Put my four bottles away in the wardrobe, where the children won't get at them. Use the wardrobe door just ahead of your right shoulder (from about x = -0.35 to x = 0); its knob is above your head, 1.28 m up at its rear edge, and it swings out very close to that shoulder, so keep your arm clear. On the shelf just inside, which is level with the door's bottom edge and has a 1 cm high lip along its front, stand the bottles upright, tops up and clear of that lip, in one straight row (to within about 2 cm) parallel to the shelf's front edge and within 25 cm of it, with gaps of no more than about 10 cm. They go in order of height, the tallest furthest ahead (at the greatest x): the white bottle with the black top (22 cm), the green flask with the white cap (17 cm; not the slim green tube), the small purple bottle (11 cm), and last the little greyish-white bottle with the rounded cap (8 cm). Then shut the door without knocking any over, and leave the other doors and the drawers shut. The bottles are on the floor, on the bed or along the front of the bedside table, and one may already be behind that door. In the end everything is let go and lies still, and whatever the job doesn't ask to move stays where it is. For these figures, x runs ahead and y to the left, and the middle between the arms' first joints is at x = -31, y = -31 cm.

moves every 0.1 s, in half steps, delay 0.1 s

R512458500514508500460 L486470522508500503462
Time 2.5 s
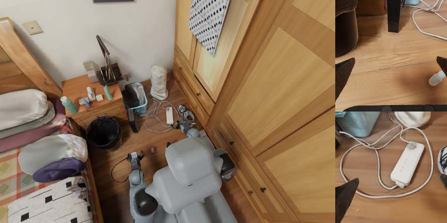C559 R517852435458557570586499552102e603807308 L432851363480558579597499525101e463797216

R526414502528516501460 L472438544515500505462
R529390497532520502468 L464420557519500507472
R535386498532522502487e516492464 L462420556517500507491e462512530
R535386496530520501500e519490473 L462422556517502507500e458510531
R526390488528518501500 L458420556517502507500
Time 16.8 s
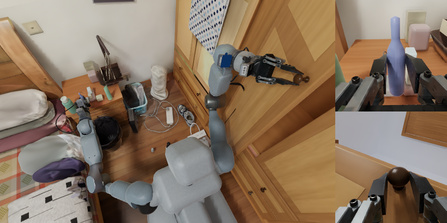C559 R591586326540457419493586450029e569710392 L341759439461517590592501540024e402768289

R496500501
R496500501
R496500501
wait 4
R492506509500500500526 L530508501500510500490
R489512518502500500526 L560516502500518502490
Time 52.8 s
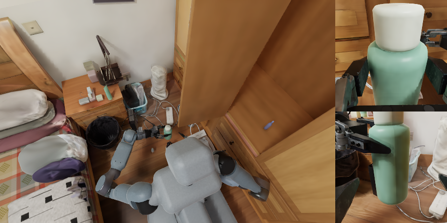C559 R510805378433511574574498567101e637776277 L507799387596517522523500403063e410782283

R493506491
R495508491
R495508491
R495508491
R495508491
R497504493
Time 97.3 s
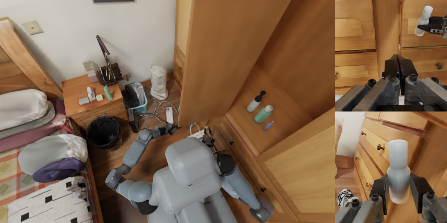C559 R581794393512494599591461487027e625766251 L531796398595509530530500405000e420787293

R583410492522532502490e495498493 L475422516505508497500
R583410492522530502490e503502505 L480416513507510497500
R578410493520530501490 L484420509507510497500
R585414490520532503490 L489416504505510497500e501486527
R589414489522534504490e498522514 L497416495505512495500e504488525
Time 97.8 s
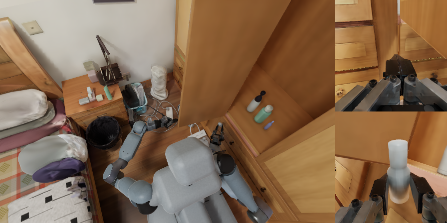C559 R599775390536479591585467459027e622767248 L526779400597506523523503403000e417782300

R591424489520534503490e504526523 L502412490507512495500
R585430490518532503490 L505416485507512497500
R581446488513530504490 L507424481505510497500
R575458487511526506490 L508434479505510497500
R567466487511524506490 L508444479505510497500
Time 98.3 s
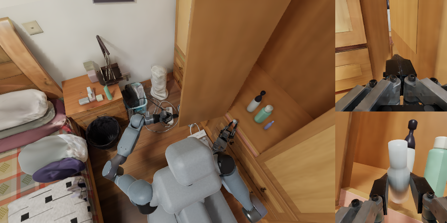C559 R623760387562471573570478432027e618775251 L526758397599502513513506401000e417777305

R568470483509524506490 L506466489502506498500
R572474482509526508490e485532518 L505488495
R566474481507524507490e486532520 L505498497e508508501
R564478481507522507490 L505498497e508508501
R571482476507526509490 L505498497
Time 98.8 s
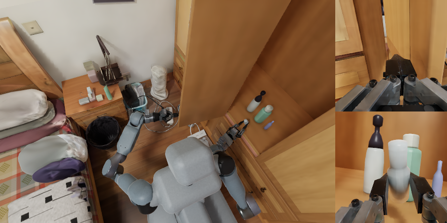C559 R638756384576473559557486419027e613782255 L526754396599502511511507401000e417776307

R567484477507524509490
R567488475506522511490
R573492468504524513490
R566492469504524513490
R562496468504522515490
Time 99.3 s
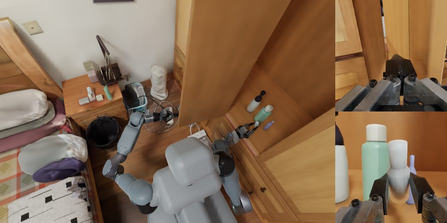C559 R654755378589481541541493409027e608790260 L527754396599501511511507401000e417777307

R567502465501522516490
R561500464502520514490
R559504464503518517490
R563514462500518522490
R555510465501516518490
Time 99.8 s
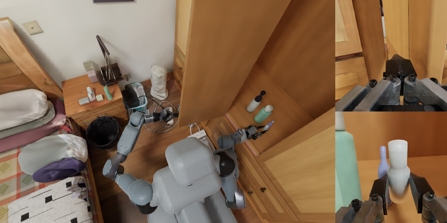C559 R669759371596497527527498404027e603797267 L527754396599501511511507401000e418777307

R551510476501514516490
R547518484499510518490
R545514487499510516490
R537510486500508512490
R524504490501506506490e516498513
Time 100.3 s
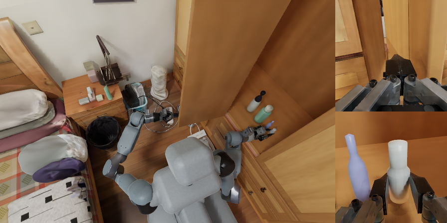C559 R681764368597515518518500402027e600803276 L527754396599501511511507401000e418777307

R517506493501504504490e519494505
R513510496499504506490
R513512494499504506490
R511510496499504504490e511498506
R511510496499504504490e516494503
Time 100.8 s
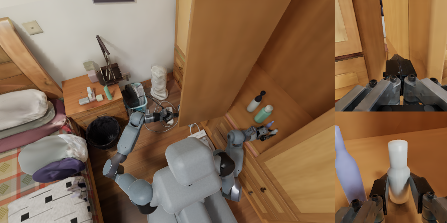C559 R683768367597520516516500401027e602803279 L527754396599501511511507401000e418777307

R511510498497502504490
R511510498499502504490
R509504493
R505500495
R503500494
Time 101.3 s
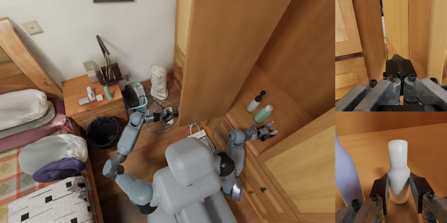C559 R685770367596522515515499401027e603803280 L527754396599501511511507401000e418777307

R503500494
R505500495
R505498495
R503498496
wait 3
R500500500500500500525
R500500500500500500525
R500500500500500500522
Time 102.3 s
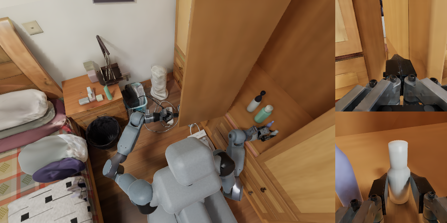C559 R685769367596522514515499401036e603803280 L527754396599501511511507401000e418777307

R500500500500500500507
hold
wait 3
R478496496500496498500
R455490492501490496500
R440480516504486489500
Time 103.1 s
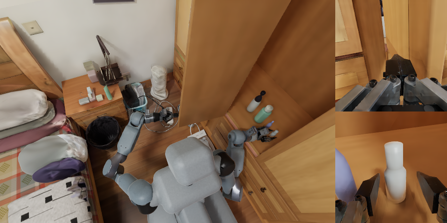C559 R683769365597521515516500401050e603802278 L527754396599501511511507401000e418777307

R439468534506486479500
R453482537503486484500e518482479
R458488543500484486500
R455476551503482482500
R455482551503480484500
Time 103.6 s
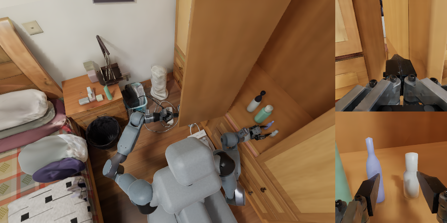C559 R670760373596503527527501404050e605798270 L527754396599501511511507401000e418777307

R449488546501480484460e505486481
R441488547501478482460e502486478
R443496545500478488460
R440504540498478487478
R431502537498476486493
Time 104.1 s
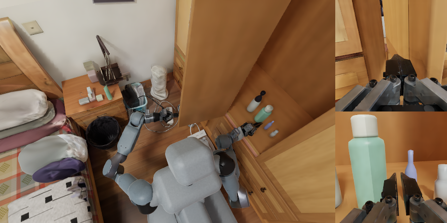C559 R658755383590487542542498409000e609793266 L527754396599501511511507401000e418777307

R433510535498476487500
R432514531498476489500
R426518530496474489500
R428520526495476491500
R429526522493476493500
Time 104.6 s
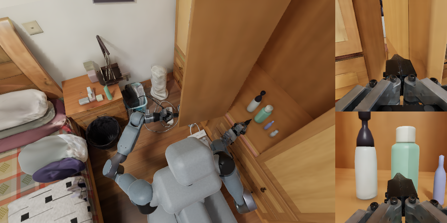C559 R642756389578478559559492419000e614786260 L527754396599501511511507401000e418777307

R425532522493476493500
R430532518493478495500
R430540516492478497500
R429542512492476497500
R433546511490478496500
